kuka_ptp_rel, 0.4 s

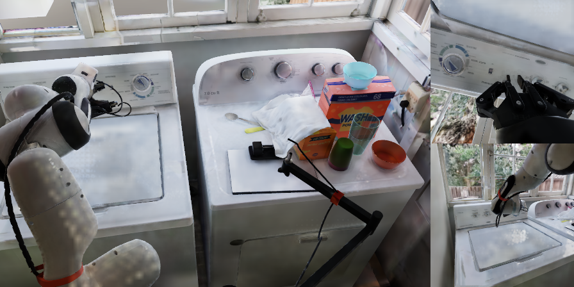R joints 30 41 -21 -97 27 187 -22, 838 113 123, 78 -2 -62, -12 97 -19, 23. Camera -328 -174 973, 69 -11 -71, -16 -99 1

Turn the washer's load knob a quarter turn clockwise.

PTP_REL {A1 5.18, A2 4.90, A3 -3.42, A4 0.57, A5 -2.78, A6 8.57, A7 -5.29}
GRIP(40.1)
